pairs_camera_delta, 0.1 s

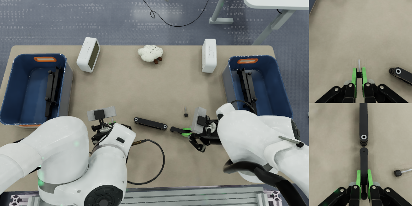R 122 112 699, -65 10 76, 25 -91 34, 14. L -150 84 666, -18 -29 94, 96 -26 11, 12. Camera 717, 3 -33 -94

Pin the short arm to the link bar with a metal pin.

R: position x=+0 y=+0 z=+0 grip=-14 | L: position x=+20 y=-4 z=-9 rotation rx=-7.6 ry=+2.9 rz=-1.8 grip=-12
